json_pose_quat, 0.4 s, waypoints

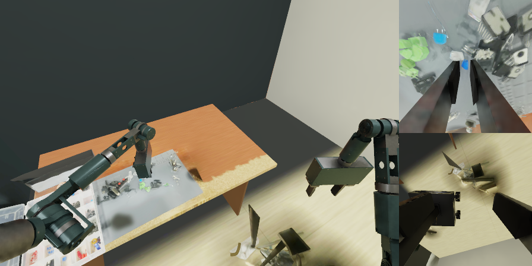R 472 -423 139, -1 -1 -100, 3 -100 1, 80. L 642 233 13, 1 -1 -100, 99 11 1, 13. Base. Camera 109 0 725, 75 0 -66, 0 -100 0
{"right": {"position": [0.472, -0.423, 0.139], "rotation": [0.004, 1.000, 0.013, -0.004], "gripper": 0.080}, "left": {"position": [0.642, 0.233, 0.013], "rotation": [0.006, 0.666, 0.746, 0.001], "gripper": 0.013}, "base": [0.000, 0.000, 0.000]}

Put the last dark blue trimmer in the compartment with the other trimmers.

{"left": {"position": [0.642, 0.233, 0.011], "rotation": [0.003, 0.669, 0.743, -0.002], "gripper": 0.000}}
